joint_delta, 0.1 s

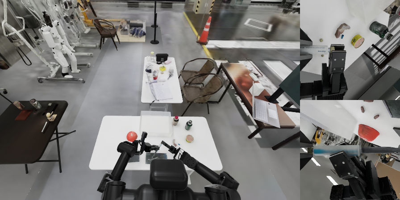R joints -22 -43 61 -93 76 2 -23, 457 -38 157, 59 81 -1, -35 26 90, 10. L joints -11 20 -18 -100 36 59 -41, 417 10 135, 17 -91 -38, -67 -39 63, 17. Camera -51 77 1263, 68 1 -74, 4 -100 2

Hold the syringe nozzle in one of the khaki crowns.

R500500500500500500500490 L505536488493482485474483
